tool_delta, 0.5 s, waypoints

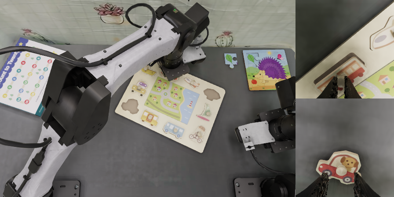R 335 601 78, 3 100 3, -23 -2 97, 32. L 78 601 268, 9 100 2, 40 -1 -92, 10. Camera 627, 1 96 29, 100 -1 0

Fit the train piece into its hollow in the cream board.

R505499505501504498501 L502499501500500500511
